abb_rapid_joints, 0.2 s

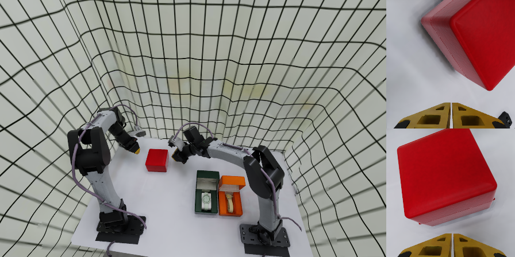R joints 47 116 83 -17 -27 -14, 302 118 104, 7 74 -67, 95 -25 -18, 0. L joints 14 114 92 -88 25 49, 309 314 108, -20 -48 -85, -46 -72 52, 0. Camera -110 7 793, 66 3 -75, 6 -100 2
T_ROB_R: MoveAbsJ [46.5,115.6,83.1,-16.9,-26.9,-14.4], vmax, fine, tool0;
T_ROB_R: g_MoveTo 0.0;
T_ROB_L: MoveAbsJ [13.7,114.3,92.3,-88.2,25.5,49.4], vmax, fine, tool0;
T_ROB_L: g_MoveTo 0.0;

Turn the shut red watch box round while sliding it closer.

T_ROB_R: MoveAbsJ [47.5,114.8,80.2,-14.8,-23.1,-7.8], vmax, fine, tool0;
T_ROB_L: MoveAbsJ [13.4,116.3,92.8,-89.2,27.9,35.7], vmax, fine, tool0;
